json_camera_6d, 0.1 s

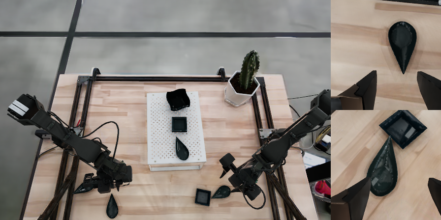R 256 302 931, -47 62 63, -58 -75 31, 61. L -216 321 916, 9 82 56, -99 13 -4, 40. Camera 1040, 0 -43 -90
{"right": {"position": [0.256, 0.302, 0.931], "rotation": [-0.661, 0.221, -0.717, -0.584, -0.752, 0.307], "gripper": 0.061}, "left": {"position": [-0.216, 0.321, 0.916], "rotation": [0.105, 0.553, -0.827, -0.991, 0.132, -0.038], "gripper": 0.040}}

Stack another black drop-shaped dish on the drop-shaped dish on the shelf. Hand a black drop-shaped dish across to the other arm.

{"right": {"position": [0.258, 0.305, 0.934], "rotation": [-0.644, 0.243, -0.726, -0.617, -0.725, 0.305], "gripper": 0.062}, "left": {"position": [-0.219, 0.324, 0.917], "rotation": [0.101, 0.548, -0.831, -0.992, 0.122, -0.040], "gripper": 0.040}}
